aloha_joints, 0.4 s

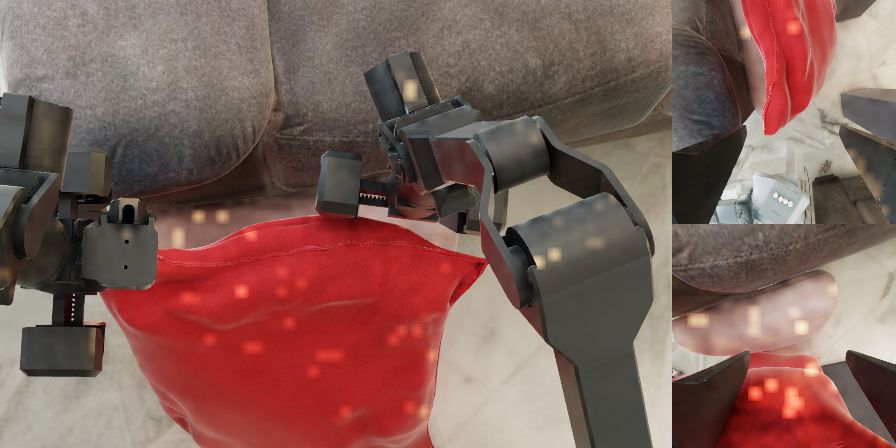R joints 9 143 72 -16 -5 27, 379 -178 -5, 6 10 -99, -31 -94 -11, 86. L joints -18 118 71 -39 7 84, 346 115 139, 2 -13 -99, -97 22 -5, 86. Camera 148 -60 991, 23 -5 -97, -21 -98 0
[-0.322, 2.065, 1.243, -0.684, 0.118, 1.471, 1.00, 0.149, 2.490, 1.265, -0.271, -0.092, 0.467, 1.00]

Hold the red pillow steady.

[-0.322, 2.065, 1.244, -0.684, 0.118, 1.471, 1.00, 0.165, 2.456, 1.210, -0.258, -0.090, 0.482, 1.00]
